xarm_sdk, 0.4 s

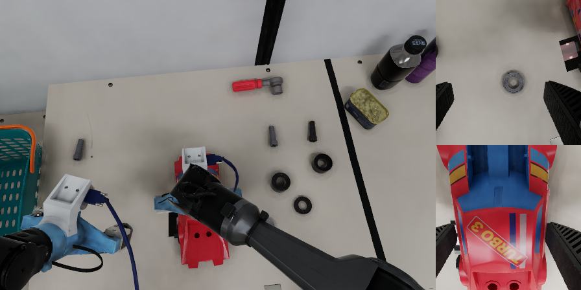R 274 -10 54, 9 3 -100, -1 -100 -3, 95. L 250 191 113, 27 -11 -96, -36 -93 0, 95. Camera 169 -44 723, 33 -3 -94, -11 -99 -1
right.set_servo_cartesian([274.2, -9.9, 54.0, -178.0, -5.1, -0.8])
right.set_gripper_position(843)
left.set_servo_cartesian([250.5, 190.8, 113.0, 179.9, -16.8, -21.2])
left.set_gripper_position(845)

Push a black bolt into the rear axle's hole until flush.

right.set_servo_cartesian([275.3, -9.0, 66.5, -176.7, -6.3, -1.0])
right.set_gripper_position(850)
left.set_servo_cartesian([250.4, 190.6, 113.0, 179.9, -16.8, -21.3])
left.set_gripper_position(850)
